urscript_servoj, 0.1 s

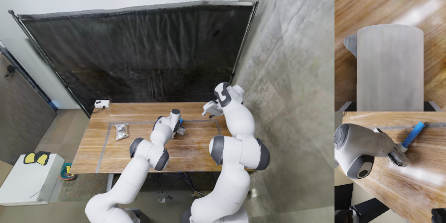R joints -9 20 -11 -94 36 88 3, 583 -321 340, -17 62 -77, 20 -74 -64, 77. L joints -36 61 10 -72 -13 132 -123, 653 -99 24, 0 0 -100, 56 83 0, 51. Camera -52 6 1165, 64 -3 -77, -4 -100 2
servoj([-0.1497, 0.3560, -0.1996, -1.6406, 0.6225, 1.5374, 0.0530]) # right
rq_move(3) # right
servoj([-0.6223, 1.0713, 0.1818, -1.2524, -0.2185, 2.3023, -2.1494]) # left
rq_move(90) # left

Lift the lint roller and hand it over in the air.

rq_move(0) # right
rq_move(122) # left
